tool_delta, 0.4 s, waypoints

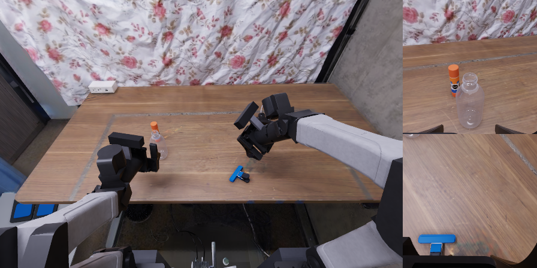R 175 527 419, -39 80 46, 59 -17 79, 55. L -200 534 410, 19 27 94, 98 1 -20, 74. Camera 637, -2 73 69, 100 2 0

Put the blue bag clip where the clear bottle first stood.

R486454502512502508499 L500500500
